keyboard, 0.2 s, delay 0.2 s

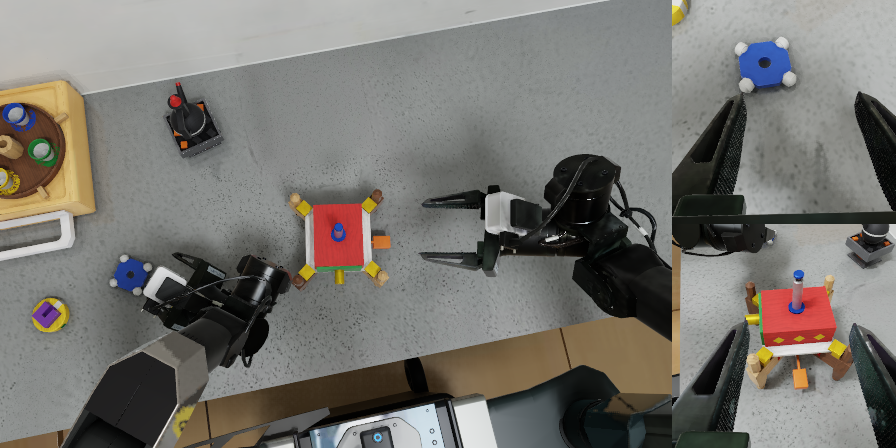R 123 675 134, -95 31 8, 8 0 100, 59. L -256 829 88, -75 48 44, 49 -3 87, 65. Camera 902, 0 98 21, 100 0 0

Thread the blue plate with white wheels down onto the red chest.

L> a6 f4 s1 q2 z7
